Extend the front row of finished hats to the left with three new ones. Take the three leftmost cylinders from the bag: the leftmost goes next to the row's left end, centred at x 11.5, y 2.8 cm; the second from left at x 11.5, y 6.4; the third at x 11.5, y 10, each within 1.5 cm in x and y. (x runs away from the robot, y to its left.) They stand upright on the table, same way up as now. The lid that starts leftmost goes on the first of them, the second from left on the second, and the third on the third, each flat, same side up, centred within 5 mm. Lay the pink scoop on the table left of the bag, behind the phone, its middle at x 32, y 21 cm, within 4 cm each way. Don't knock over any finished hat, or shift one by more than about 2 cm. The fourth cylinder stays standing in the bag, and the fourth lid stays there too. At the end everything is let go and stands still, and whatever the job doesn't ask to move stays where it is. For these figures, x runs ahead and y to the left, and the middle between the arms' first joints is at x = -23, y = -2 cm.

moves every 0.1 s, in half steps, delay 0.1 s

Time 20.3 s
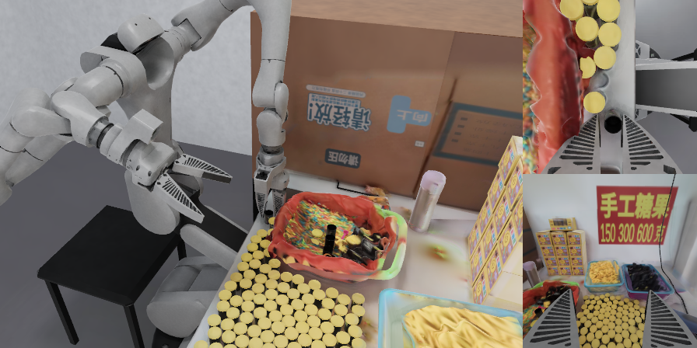C534 R480631419587538468465500406119e350650443 L508720509500600501406500534036e497555541

L504418499
L504398499
L525398486
L545408477
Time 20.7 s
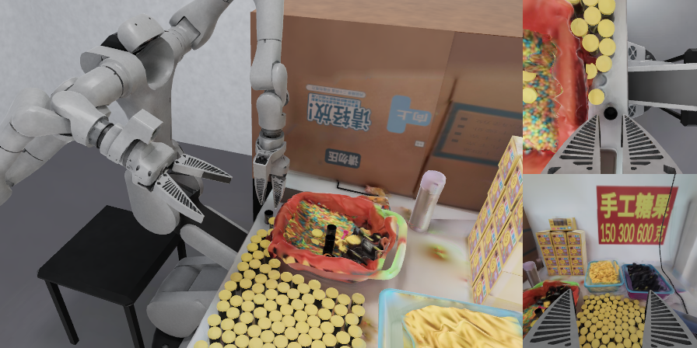C534 R480631419587538468465500406119e350650443 L508705509499600501406499535036e492546546

L565444463499500496506
L570476459497500497506
L561496464
L558502466
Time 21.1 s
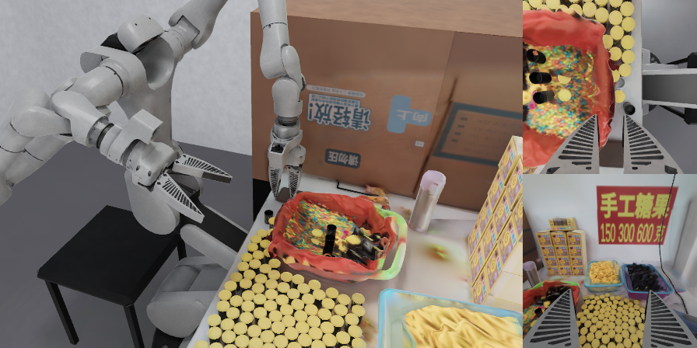C534 R480631419587538468465500406119e350650443 L520695503500600500406500535041e490543547

L560502461
L558502461
L556506462500500500505
L558510461500500500505
